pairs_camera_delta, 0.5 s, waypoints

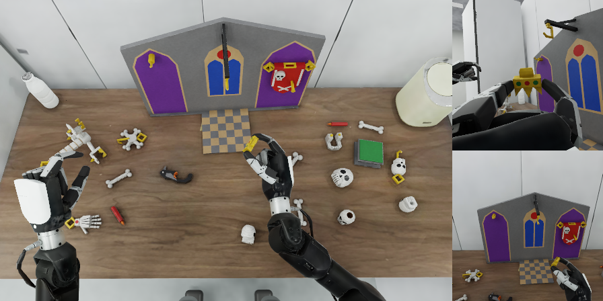R 63 -13 739, -81 -55 -20, 43 -79 44, 40, tips -10 125 179, -7 185 173, -12 129 110, -34 125 105, -51 127 109. L -316 25 666, 58 -56 59, -10 -77 -63, 25, tips 52 133 169, 48 180 163, 41 131 105, 62 128 97, 78 128 96. Camera 849, 0 -41 -91

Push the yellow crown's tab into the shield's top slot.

R: position x=+14 y=-22 z=-16 rotation rx=+14.0 ry=+21.0 rz=-3.7 grip=-40 thumb thumb_x=+0 thumb_y=+0 thumb_z=+0 | L: position x=+0 y=+0 z=+0 rotation rx=+0.1 ry=-0.1 rz=+0.0 grip=+8 thumb thumb_x=+0 thumb_y=+1 thumb_z=+0 index index_x=+0 index_y=-1 index_z=+0
